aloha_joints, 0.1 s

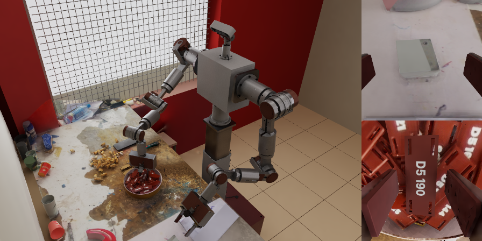R joints 149 -105 -124 -34 22 92 -11, 517 -48 68, 0 0 -100, 67 -74 0, 41. L joints -83 -87 107 -116 14 64 -18, 544 417 130, 72 1 -69, 0 -100 -2, 84. Torso joints 224. Base. Camera 1002 1123 1316, -44 -70 -56, -84 54 0
[-1.445, -1.523, 1.863, -2.018, 0.242, 1.113, -0.308, 1.00, 2.607, -1.837, -2.160, -0.596, 0.375, 1.608, -0.187, 0.49, 0.224, 0.000, 0.000, 0.000]

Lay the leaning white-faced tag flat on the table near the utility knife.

[-1.445, -1.523, 1.863, -2.019, 0.242, 1.113, -0.308, 1.00, 2.565, -1.788, -2.152, -0.775, 0.384, 1.662, -0.180, 0.50, 0.224, 0.000, 0.000, 0.003]
